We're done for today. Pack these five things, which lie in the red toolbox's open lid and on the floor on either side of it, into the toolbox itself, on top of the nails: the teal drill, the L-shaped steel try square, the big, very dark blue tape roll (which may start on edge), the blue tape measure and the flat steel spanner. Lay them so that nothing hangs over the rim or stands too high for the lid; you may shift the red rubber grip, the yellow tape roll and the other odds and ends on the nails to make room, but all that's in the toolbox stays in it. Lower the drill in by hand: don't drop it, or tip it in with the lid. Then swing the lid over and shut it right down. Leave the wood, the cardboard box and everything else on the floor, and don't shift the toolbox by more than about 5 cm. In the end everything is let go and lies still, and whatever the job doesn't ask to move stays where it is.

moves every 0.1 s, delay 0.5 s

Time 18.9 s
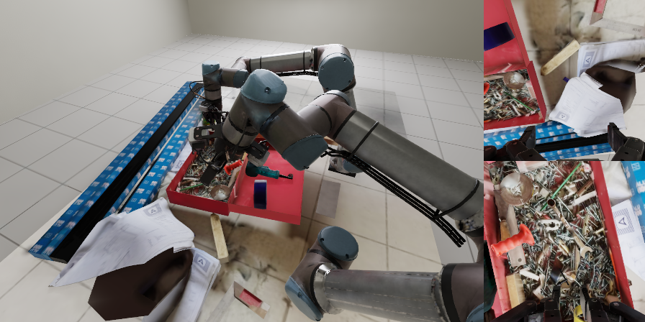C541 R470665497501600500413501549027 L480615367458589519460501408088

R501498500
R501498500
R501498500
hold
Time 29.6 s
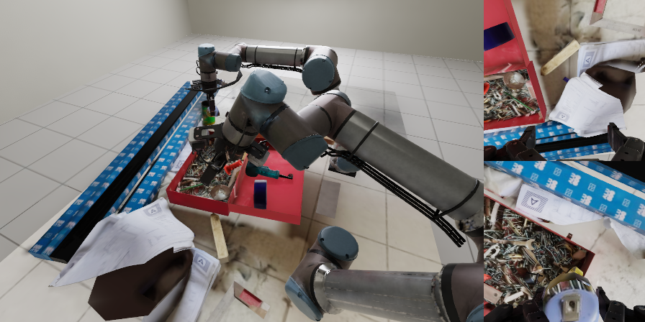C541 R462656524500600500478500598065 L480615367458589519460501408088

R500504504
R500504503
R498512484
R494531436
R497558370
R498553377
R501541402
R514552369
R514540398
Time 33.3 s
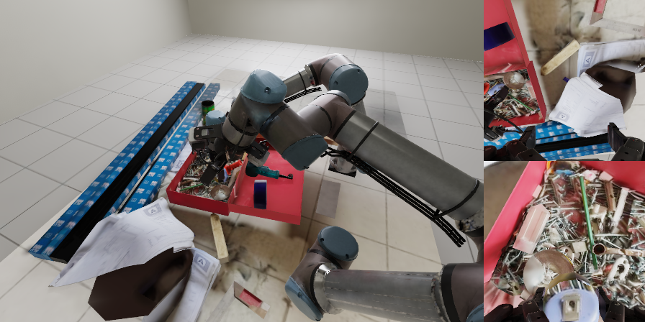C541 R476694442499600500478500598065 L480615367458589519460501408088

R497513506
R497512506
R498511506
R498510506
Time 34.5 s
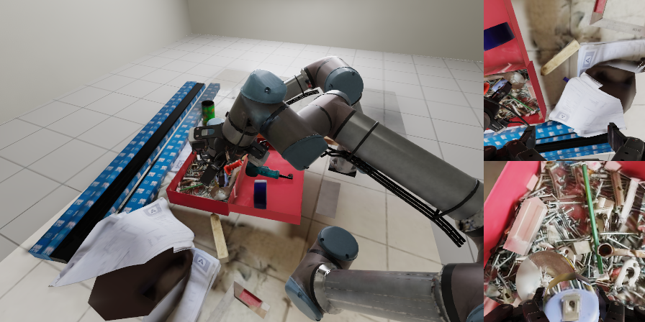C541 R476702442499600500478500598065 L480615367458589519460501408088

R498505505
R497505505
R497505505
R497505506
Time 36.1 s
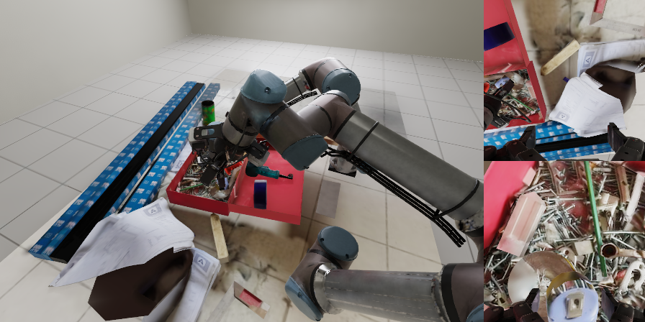C541 R476706442500600500478500598079 L480615367458589519460501408088

R497501505
R498501504
R498501504
R498500504
R498500504
R498500504
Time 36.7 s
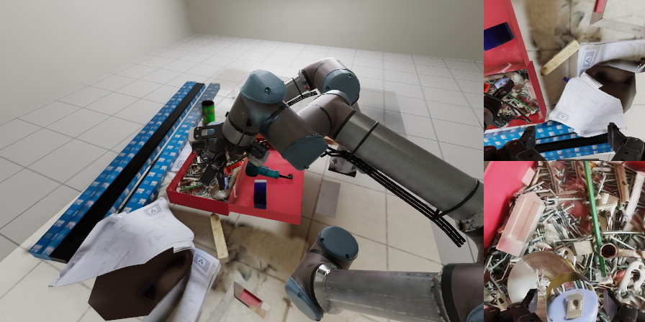C541 R476706442500600500478500598081 L480615367458589519460501408088

R498500503
R499500503
R499500503
R499500503
R499500502
R499500502
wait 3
R500488502497501500500
R500456506492504500500
R503411511484508499500
R509363515477512500500
R510380513480510500500
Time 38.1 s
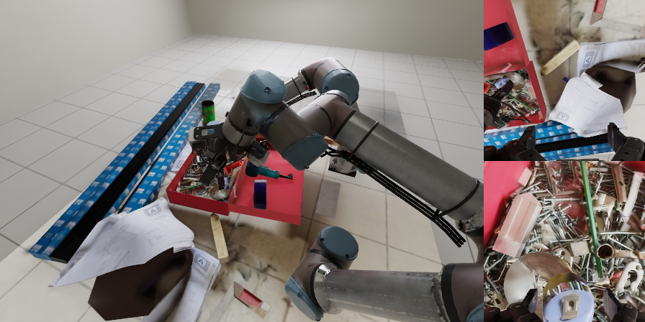C541 R475706443500600500478500598081 L480615367458589519460501408088

R519361514477511500500
R517397509483508501500
R522392509482509501500
R521407506485508501500
R517430504489506501500
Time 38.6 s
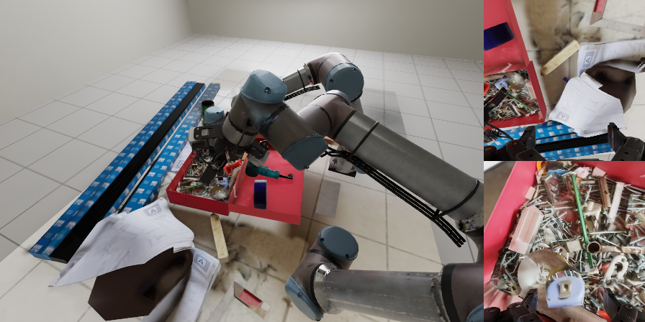C541 R476689446501599489484511598081 L480615367458589519460501408088

R512453502493504501500
R507473501496502501500
R504486500
R502492500
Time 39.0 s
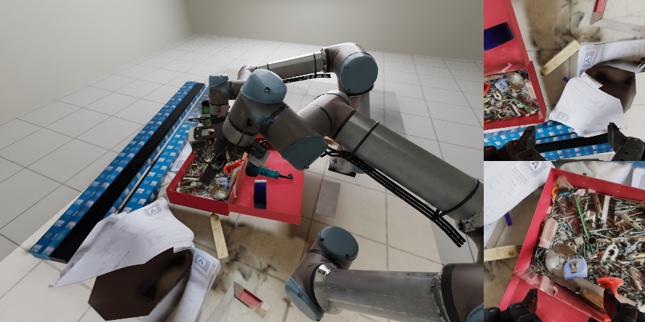C541 R480662449500596473492526596081 L480615367458589519460501408088

R501495500
R501497500
R501497499
R501497499
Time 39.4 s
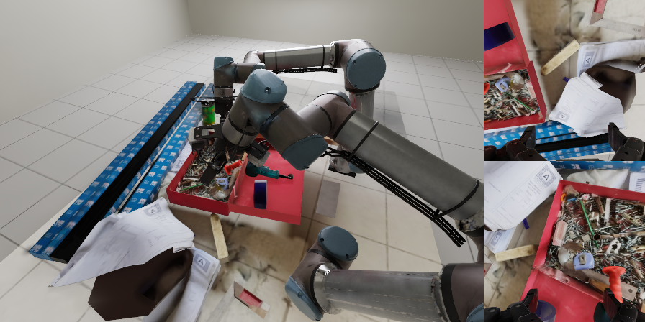C541 R483649450498594466495534594081 L480615367458589519460501408088

R501498499
R501498499
R501498499
R501498499
R501498499
R501498499
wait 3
R501503505
R506509521499501498500
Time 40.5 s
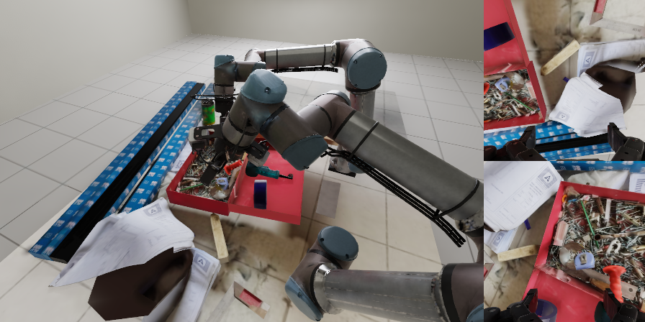C541 R483647450498594466495534594081 L480615367458589519460501408088

R514519545498502495500
R525531572496503493500
R540542596493504490500
R557550614490506489500
R549541593491505491500
R563544597488506491500
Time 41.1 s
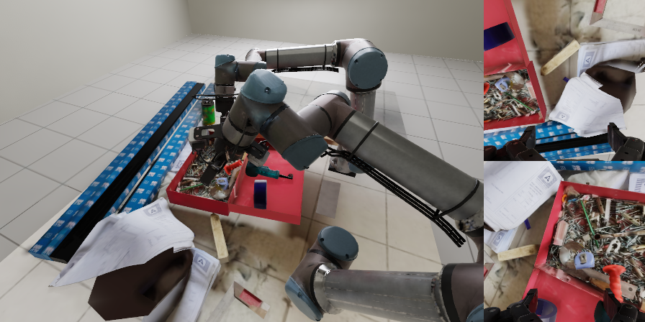C541 R484647450497594466495534594081 L480615367458589519460501408087

R577546598484508492500
R565537577487507494500
R579540578483509495500
R590540573480510497500
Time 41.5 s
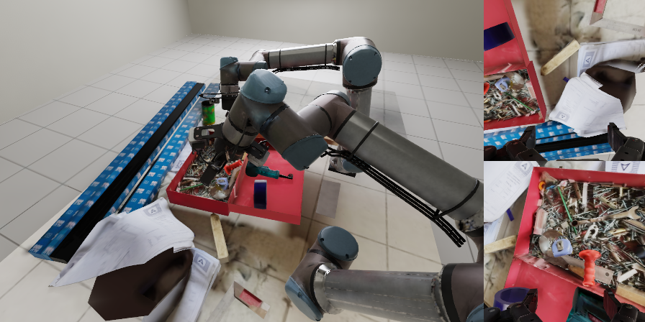C541 R492657471503592461501539592081 L480615367458589519460501408087

R603541569476513499500
R584532551480510500500
R586529541479512503500
R584526530479513506500
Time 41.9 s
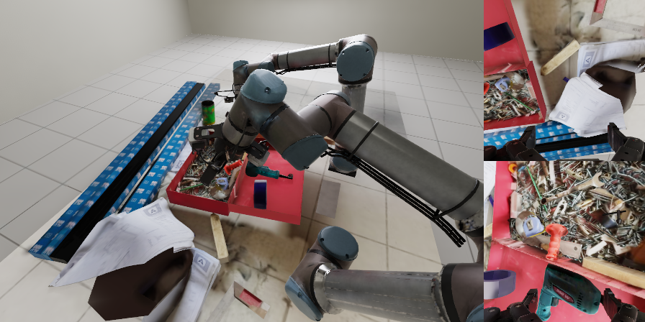C541 R508667494507587451509548587081 L480615367458589519460501408087

R584523522478515508500
R579520514479516510500
R568516506481516511500
R553511501484514510500
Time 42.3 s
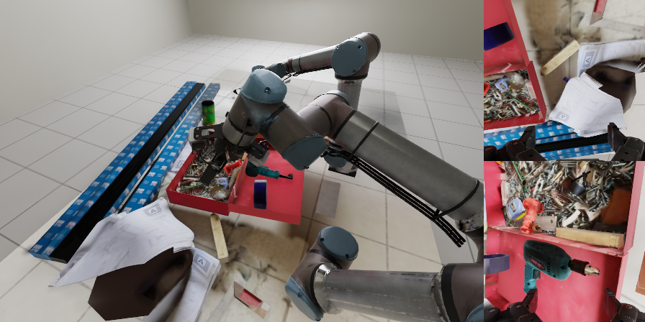C541 R529676510503578437517562577081 L480615367458589519460501408087

R537507499488511508500
R523504498492507506500
R513502499496504504500
R507501500498502502500
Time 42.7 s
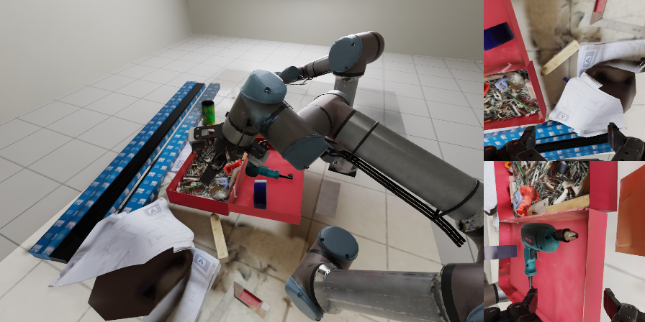C541 R547681516493567426521573565081 L480615367458589519460501408087

R503501500
hold
hold
hold
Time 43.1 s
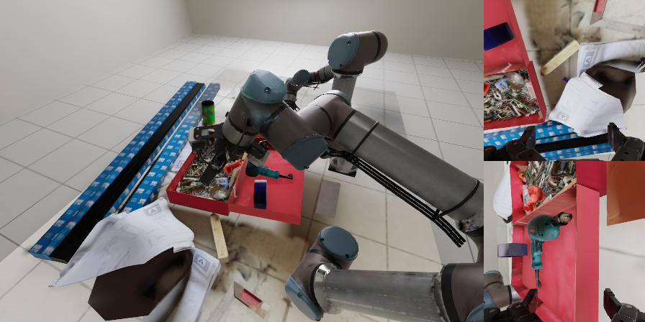C541 R560684516480556420521583552081 L480615367458589519460501408087

hold
L498511496498500499500
L494540485494502496500
L492582467489504492500
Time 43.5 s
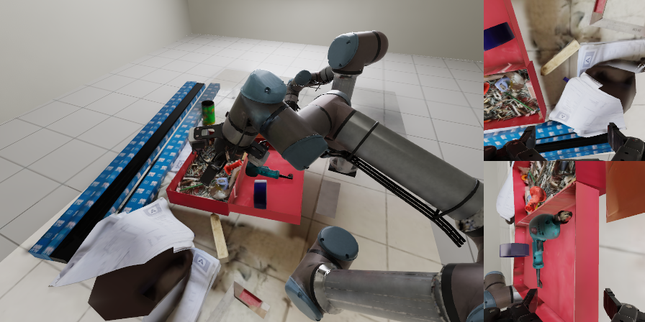C541 R561684516478555419521583551081 L480615367458589519460501408087

L495629443484506486500
L498614449487505487500
L512642429486507483500
L514607445490505487500
L533631428490507482500
L530600444493505486500
L551619431493507482500
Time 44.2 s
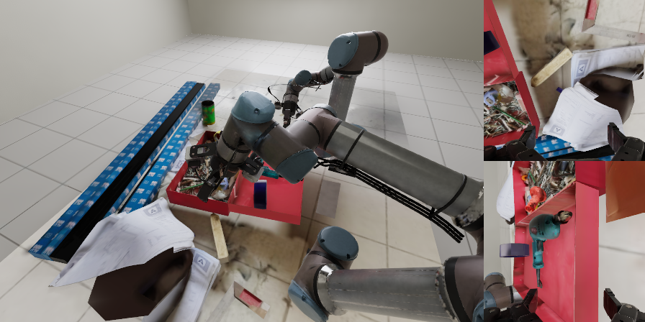C541 R561684516478555419521584551081 L478631360464592513458496410087

L543590448495505486500
L561600441496506484500
L570596444498506483500
L558575457499504487500
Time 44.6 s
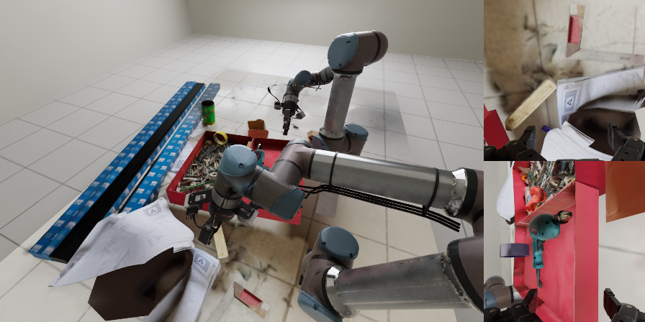C541 R561684516478555419521584551081 L481661345476597504452492412087

L551560466500504489500
L534537479500502493500
L521522488500501496500
L512512494
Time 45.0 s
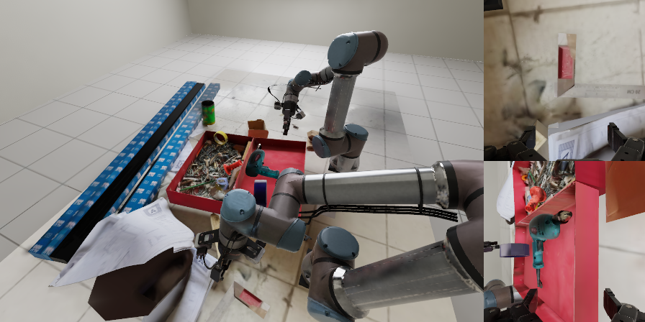C541 R561684516478555419521584551081 L492685331489599500447494415087

L506506497
L503503499
L502502499
hold
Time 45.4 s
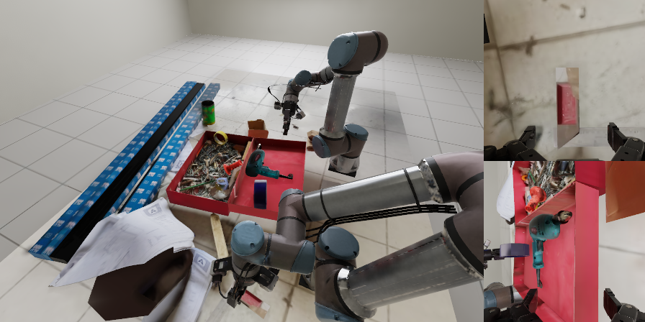C541 R561684516478555419521584551081 L504700322498600500444499417087

hold
hold
hold
L500506500500500500478
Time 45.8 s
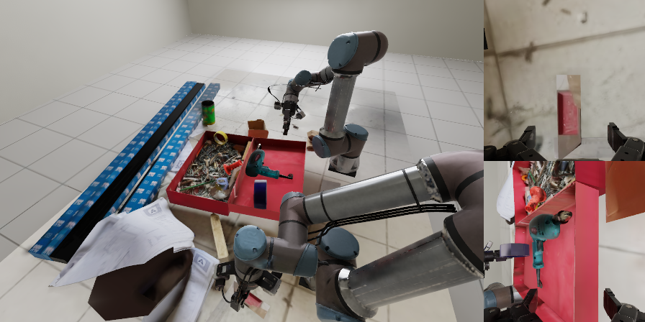C541 R561684516478555419521584551081 L507703321500600500444500417087

L500511500500500500478
L500511501500500500478
L500513501
L499513501500500500493
L499513501
L499513500
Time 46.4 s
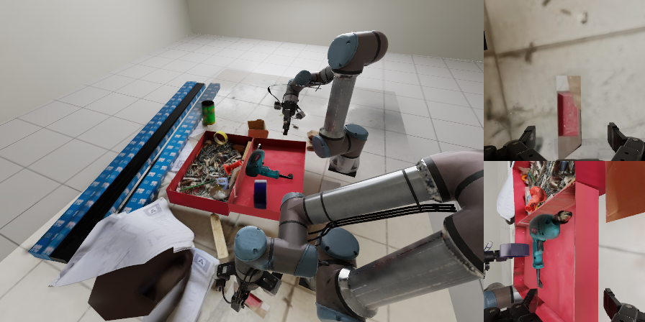C541 R561684516478555419521584551081 L507704320500600500444500417087

L499513500
L500513500
L500512500
L500511500
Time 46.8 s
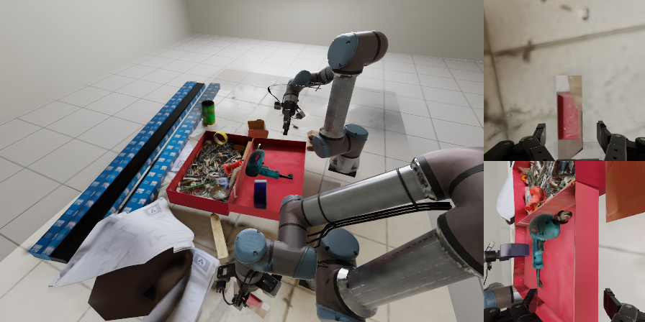C541 R561684516478555419521584551081 L507707320500600500444500417065

L500510500
L500509500
L500508500
L500507500
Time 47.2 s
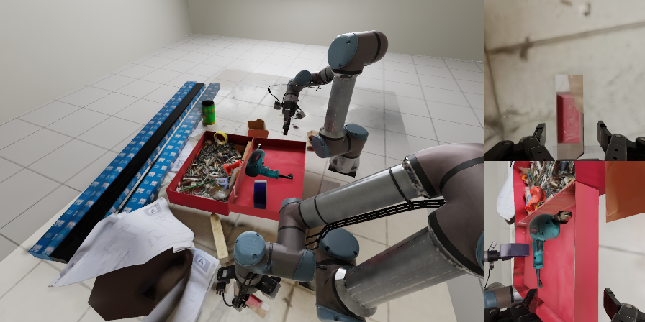C541 R561684516478555419521584551081 L507710320500600500444500417066

L500506500
L499505500
L499505500
L499504500
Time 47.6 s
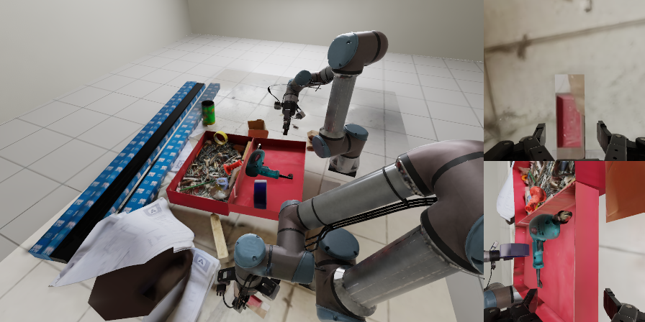C541 R561684516478555419521584551081 L507712320500600500444500417066

L500504500
L500504500
L500504500
L500504500
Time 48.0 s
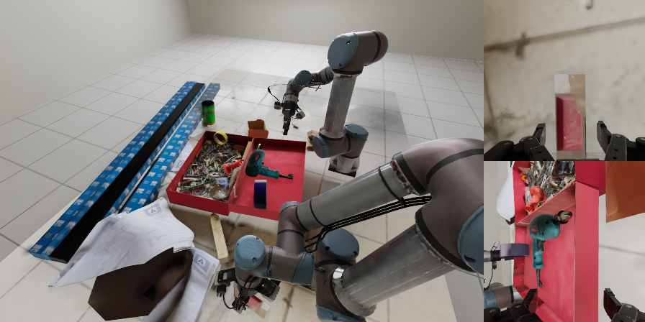C541 R561684516478555419521584551081 L507714320500600500444500417066

L500504500
L500504501
L500504501
L500504501
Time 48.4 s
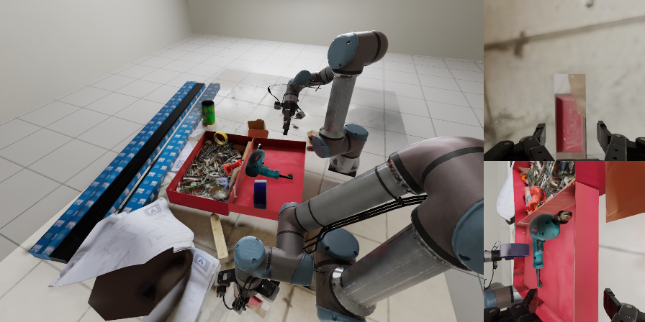C541 R561684516478555419521584551081 L507715320500600500444500417066

L500504501500499500460
L500503500500499500460
L500502500500499500460
hold
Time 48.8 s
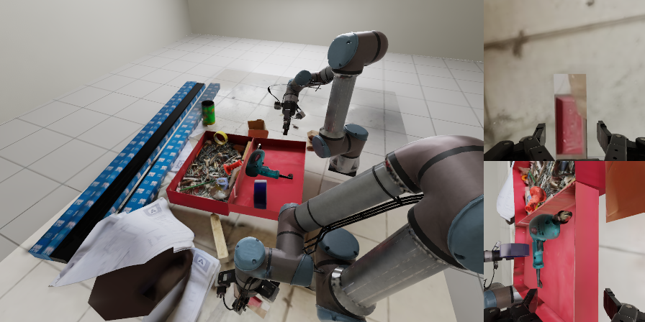C541 R561684516478555419521584551081 L507716320500600500444500417066

L499501500500500500460
L499500500500500500460
L500500500500500500460
L500500500500500500460
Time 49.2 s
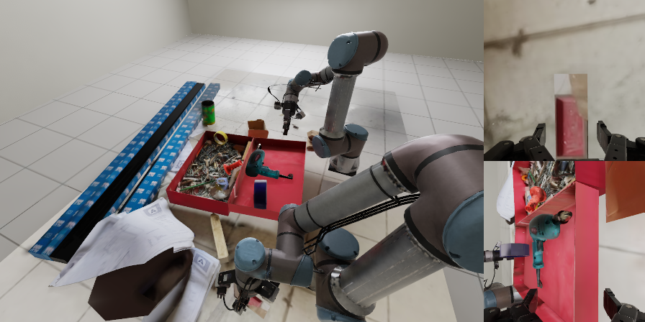C541 R561684516478555419521584551081 L507717320500600500445500417059

L500497500
L498488501500499500490
L497474503500497499490
L495456504500495500490
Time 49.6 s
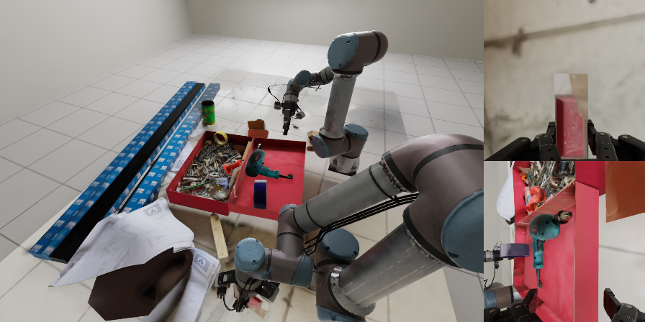C541 R561684516478555419521584551081 L507717320500600500445500417040

L498440505500493500490
L504428505500493500490
L512422503500492500490
L519422502500492500490
L522430500500493500490
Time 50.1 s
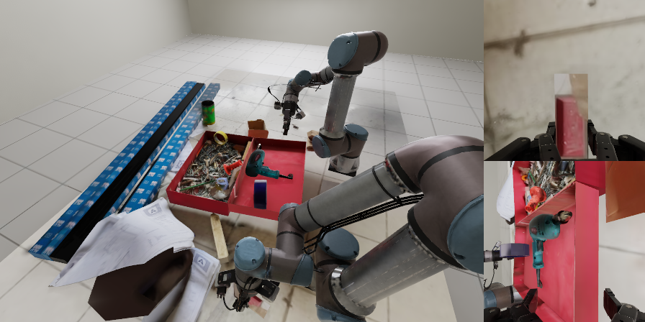C541 R561684516478555419521584551081 L507715321500600500446500416040

L521445499500495501490
L515463499500497501490
L510477499
L505487500
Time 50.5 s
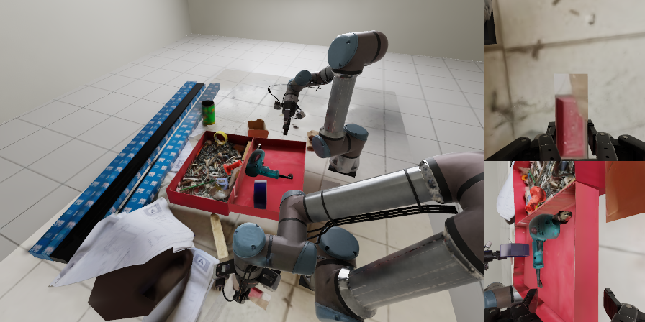C541 R561684516478555419521584551081 L507699322501600500451500413040

L502493500
L500496500
L500498500
L499498500
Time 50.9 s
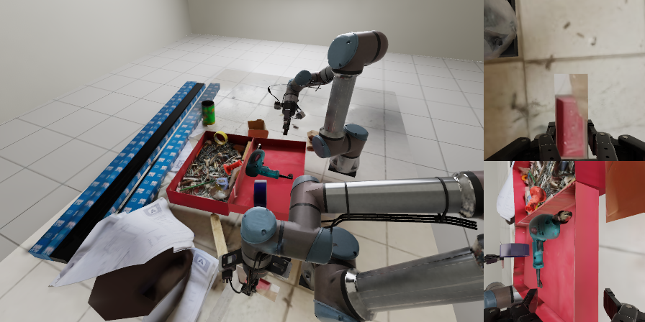C541 R561684516478555419521584551081 L512686321500600500455500411040

hold
hold
hold
hold
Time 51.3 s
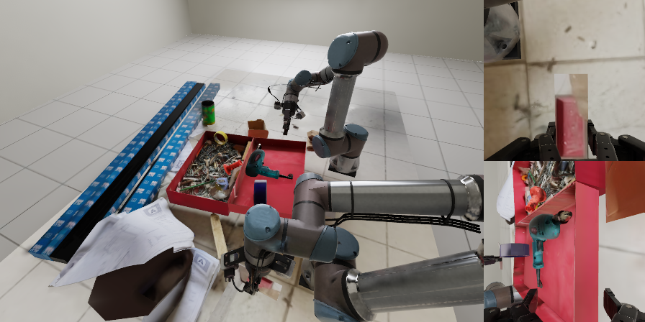C541 R561684516478555419521584551081 L513684321500600500455500411040

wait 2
L497497502
L487492509
L473483520
L455474536
L437465554
L420459576
L407456600500501500490
L425466584
L421469605
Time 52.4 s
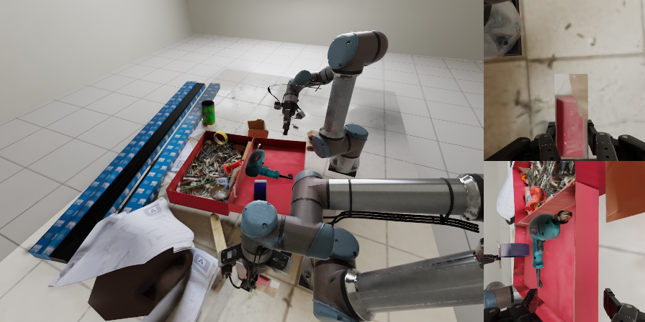C541 R561684516478555419521584551081 L510681323500600500455500411040

L420474627500502500490
L437481607
L436485634
L455492602
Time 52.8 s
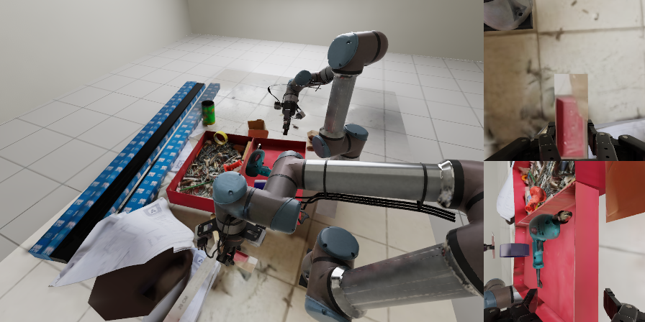C541 R561684516478555419521584551081 L492672339500600500455500411040

L455497632
L468500602
L470506635501501499490
L479507605
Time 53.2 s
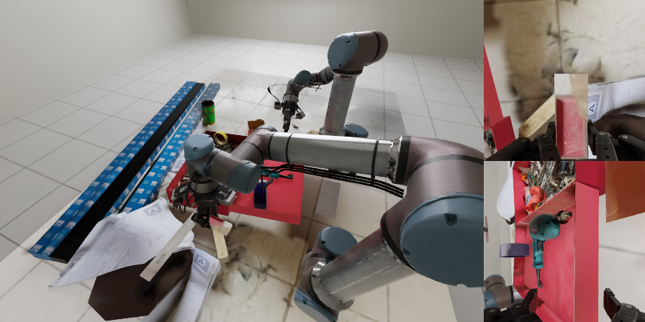C541 R561684516478555419521584551081 L474665365500600500454499411040

L484514638
L491513607
L499522637
L502519606
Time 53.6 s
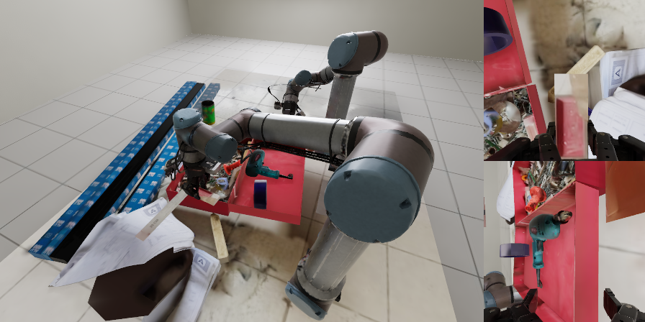C541 R561684516478555419521584551081 L463663393499600500453499412040

L512528632500501500490
L512523600
L523531621
L533539632
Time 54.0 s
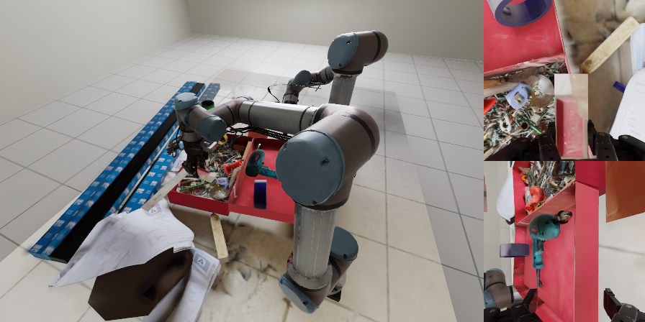C541 R561684516478555419521584551081 L458665422500600500453500412040

L530533608
L537538611
L541538602499501500490
L541537592
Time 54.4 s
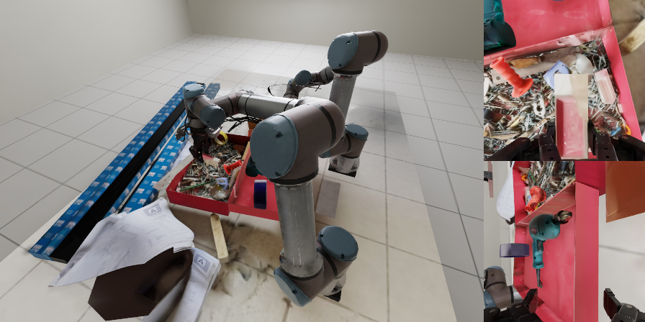C541 R561684516478555419521584551081 L460670450500600500452500412040

L535531573
L525523549
L516515529
L509509514
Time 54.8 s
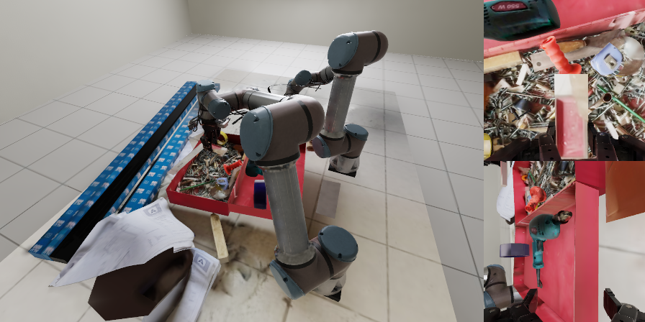C541 R561684516478555419521584551081 L467678478500600500452500412040

L504505506
L502503503
L501503501
L500502500
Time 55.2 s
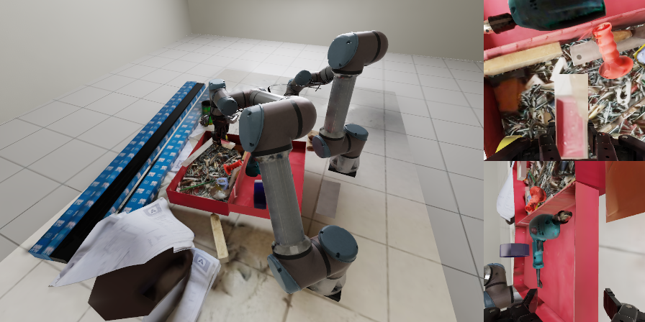C541 R561684516478555419521584551081 L476685497500600500451500413040

L500502500
L500502500
L500502500
L500502500
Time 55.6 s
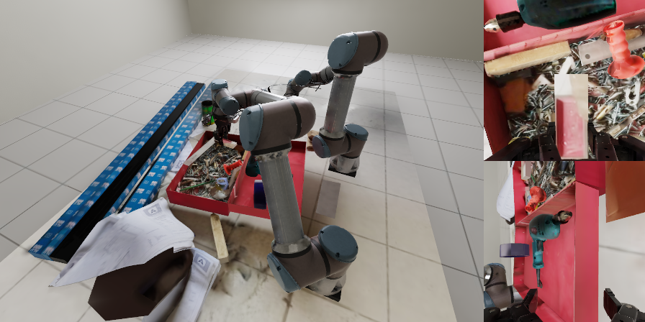C541 R561684516478555419521584551081 L477686499500600500451500413040

L500503499
L500502499
L500502499
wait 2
L500507499
L500513499
L500518500
L500521500
L500523500
L500523500
L500518500
L500517500
L500516500
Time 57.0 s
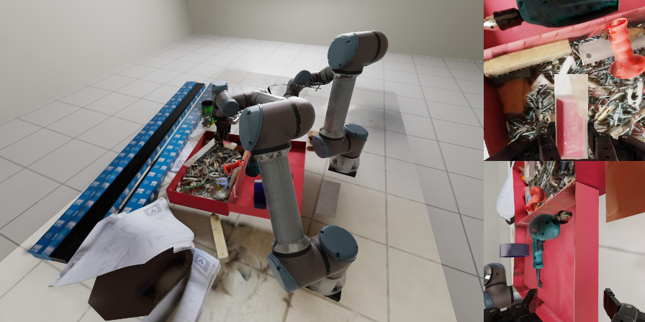C541 R561684516478555419521584551081 L477689499500600499451499413040

L500515500
L500515499
L500514499
L500514499
